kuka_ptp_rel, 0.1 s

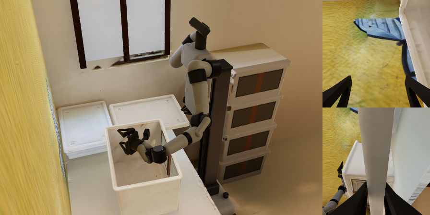R joints 54 70 -55 -107 128 -50 -95, 4 -156 114, 98 19 3, 5 -9 -99, 20. L joints -12 37 13 -77 -64 -78 6, 511 256 354, 52 -85 -9, -3 9 -100, 71. Camera 756 1497 1381, -28 -78 -56, -94 34 0

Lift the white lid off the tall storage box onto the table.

R: PTP_REL {A1 0.27, A2 -0.55, A3 0.37, A4 1.14, A5 0.13, A6 0.71, A7 -0.32}
R: GRIP(0.0)
L: GRIP(71.9)
